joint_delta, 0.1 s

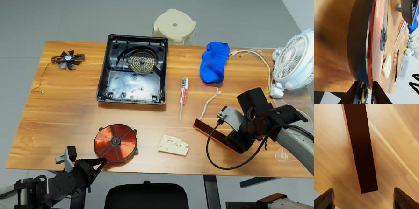R joints 19 77 57 -60 1 -30, 237 -320 107, 15 4 -99, 75 -66 9, 64. L joints -73 72 11 27 -24 -104, 153 132 59, 61 -61 -51, 35 -37 86, 16. Camera -1 -29 818, 45 -3 -89, 1 -100 4

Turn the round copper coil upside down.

R500500500500500500501 L493457525453479493484
